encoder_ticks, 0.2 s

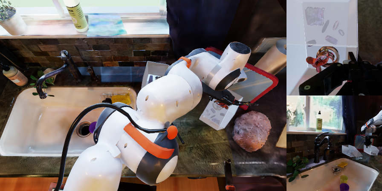R joints -22 47 -21 -72 12 117 -14, 594 -465 95, -4 -8 -100, 48 87 -9, 4. Camera 165 -171 850, 47 7 -88, 13 -99 -1
1795,2584,1805,1234,2184,3383,1889,4

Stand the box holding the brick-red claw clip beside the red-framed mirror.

1795,2584,1805,1234,2184,3383,1887,36
